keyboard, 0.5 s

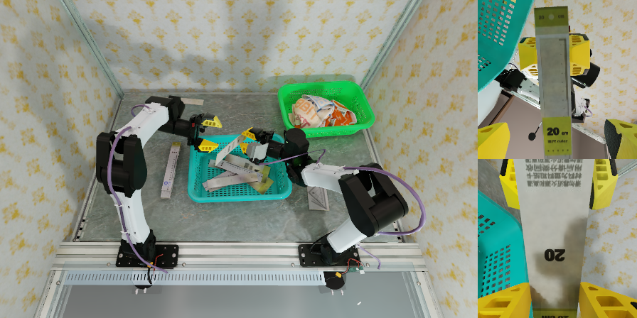R 21 663 456, -90 8 43, 18 -83 53, 34. L -71 637 452, 98 11 -19, 20 -83 52, 66. Camera 855, 0 87 50, 100 0 0

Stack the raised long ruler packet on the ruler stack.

R> x5 L> x1
